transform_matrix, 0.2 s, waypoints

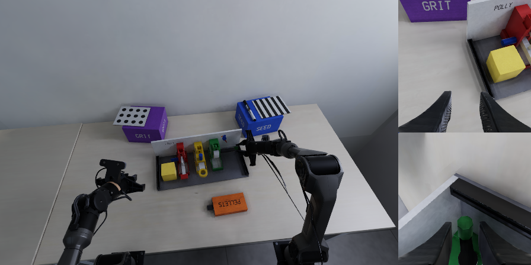R 455 -183 54, 48 56 -68, -80 -5 -60, 26. L 263 272 199, 68 -14 -72, -21 -98 0, 29. Camera -77 17 874, 62 -1 -79, -6 -100 -3
right matrix: 0.370 -0.797 0.477 0.455 -0.829 -0.052 0.556 -0.183 -0.418 -0.601 -0.681 0.054; gripper: 0.026
left matrix: 0.701 -0.210 0.682 0.263 -0.152 -0.978 -0.144 0.272 0.697 -0.003 -0.717 0.199; gripper: 0.029

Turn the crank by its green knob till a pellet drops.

right matrix: 0.390 -0.791 0.471 0.458 -0.824 -0.071 0.563 -0.173 -0.412 -0.607 -0.679 0.048
left matrix: 0.690 -0.214 0.691 0.267 -0.155 -0.977 -0.147 0.271 0.707 -0.006 -0.707 0.205; gripper: 0.030
